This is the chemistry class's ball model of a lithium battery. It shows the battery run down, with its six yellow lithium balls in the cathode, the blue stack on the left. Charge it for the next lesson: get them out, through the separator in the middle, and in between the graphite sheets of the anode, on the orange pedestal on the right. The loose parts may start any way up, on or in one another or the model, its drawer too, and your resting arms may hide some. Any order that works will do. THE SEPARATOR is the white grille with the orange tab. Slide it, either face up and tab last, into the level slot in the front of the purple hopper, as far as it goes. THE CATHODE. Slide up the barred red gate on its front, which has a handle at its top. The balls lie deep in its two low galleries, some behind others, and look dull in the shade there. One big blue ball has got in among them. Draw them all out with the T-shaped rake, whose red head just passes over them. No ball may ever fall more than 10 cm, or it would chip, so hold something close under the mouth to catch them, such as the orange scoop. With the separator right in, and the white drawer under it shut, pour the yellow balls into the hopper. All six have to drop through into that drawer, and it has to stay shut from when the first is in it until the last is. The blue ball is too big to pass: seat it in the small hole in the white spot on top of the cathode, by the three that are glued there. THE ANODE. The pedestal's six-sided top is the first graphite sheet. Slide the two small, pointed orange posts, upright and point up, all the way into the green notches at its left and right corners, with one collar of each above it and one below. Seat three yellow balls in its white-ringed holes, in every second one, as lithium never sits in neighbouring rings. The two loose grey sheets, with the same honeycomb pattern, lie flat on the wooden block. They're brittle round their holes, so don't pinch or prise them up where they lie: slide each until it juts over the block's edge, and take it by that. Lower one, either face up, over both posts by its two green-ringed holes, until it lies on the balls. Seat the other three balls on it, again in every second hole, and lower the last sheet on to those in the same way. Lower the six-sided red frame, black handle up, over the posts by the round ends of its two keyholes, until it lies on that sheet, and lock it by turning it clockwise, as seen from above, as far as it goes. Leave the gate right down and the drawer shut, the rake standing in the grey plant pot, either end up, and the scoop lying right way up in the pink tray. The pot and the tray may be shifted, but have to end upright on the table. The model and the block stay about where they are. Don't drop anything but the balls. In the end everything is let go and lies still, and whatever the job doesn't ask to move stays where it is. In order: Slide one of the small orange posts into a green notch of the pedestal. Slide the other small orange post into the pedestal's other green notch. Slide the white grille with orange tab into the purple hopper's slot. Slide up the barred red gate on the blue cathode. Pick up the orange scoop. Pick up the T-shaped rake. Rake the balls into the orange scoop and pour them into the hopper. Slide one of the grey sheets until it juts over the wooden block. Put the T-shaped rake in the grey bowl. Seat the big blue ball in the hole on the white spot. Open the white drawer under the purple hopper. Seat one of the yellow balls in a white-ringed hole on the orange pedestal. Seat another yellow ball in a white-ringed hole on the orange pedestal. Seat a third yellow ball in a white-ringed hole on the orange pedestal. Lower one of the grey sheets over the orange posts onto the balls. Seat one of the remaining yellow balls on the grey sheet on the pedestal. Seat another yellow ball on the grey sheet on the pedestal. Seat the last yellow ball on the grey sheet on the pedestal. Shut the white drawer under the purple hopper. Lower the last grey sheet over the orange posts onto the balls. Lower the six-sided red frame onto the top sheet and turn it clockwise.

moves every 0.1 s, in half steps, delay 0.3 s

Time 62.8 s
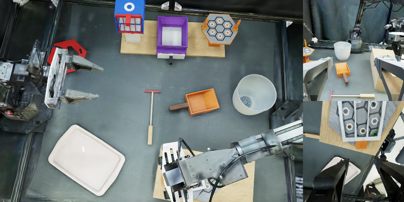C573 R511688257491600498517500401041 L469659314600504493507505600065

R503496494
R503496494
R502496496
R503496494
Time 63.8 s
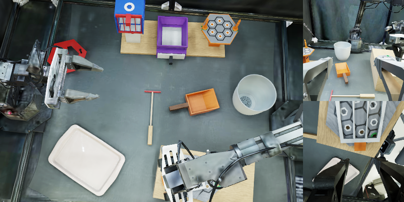C573 R511689256491600498518500402041 L469659314600504493507505600065

R498516498
R496532500
R494530499
R494532499
R494532500
R496534500
R496530498
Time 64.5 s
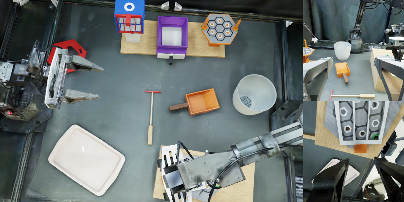C573 R511693256490600498519500402041 L469659314600504493507505600065

R496522500
R496522502
R498522500
R498524500
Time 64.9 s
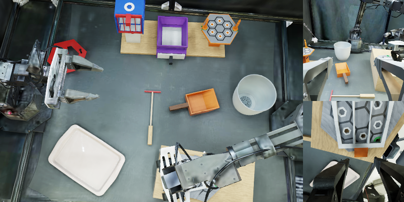C573 R510697255490600498519500402041 L469659314600504493507505600065

R498522500
R498518500
R498510500
R500510502
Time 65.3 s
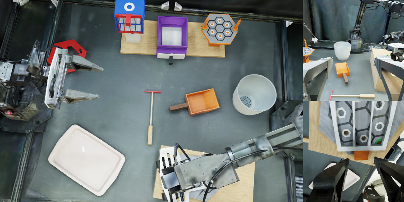C573 R510699255490600498519500402041 L469659314600504493507505600065

R498508502
R498506502
R498508502
R498506502500500500476
R500504502500500500476
R500500500500500502486
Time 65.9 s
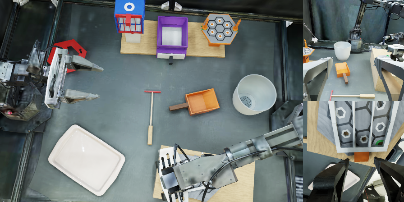C573 R510700255491600498519500402041 L469659314600504493507505600065

R498502500500500500492
R500500502500500500492
R500500500500500500492
hold
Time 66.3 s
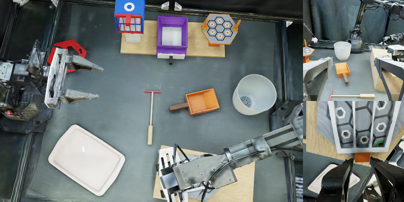C573 R510700255490600498519500402026 L469659314600504493507505600065

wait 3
R500476500
R500454504
R501444508498510500490
R505444516498522500490
R508454521496536500490
R508464529496542500490
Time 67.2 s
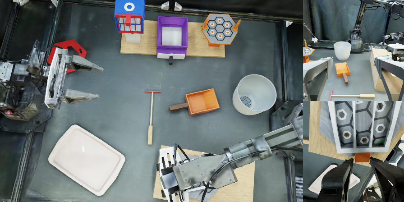C573 R511699256493600499519501402025 L469659314600504493507505600065

R511474531496546498490
R517482531498546498490
R519488531498546496490
R519488533498546496490
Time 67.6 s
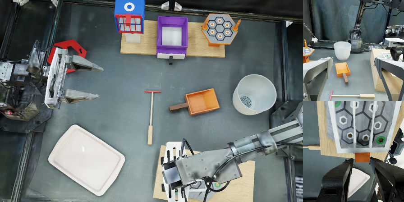C573 R512693260494600500495499400025 L469659314600504493507505600065

R519488535498546496490
R521490534498546496490
R519488533500548496490
R519488531500548496490
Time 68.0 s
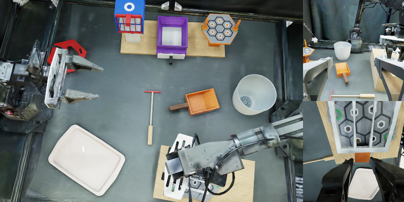C573 R515693266497600501467500406025 L469659314600504493507505600065

R521490530500546496490
R521490530498546496490
R519490535500546496490
R519490533500546496490
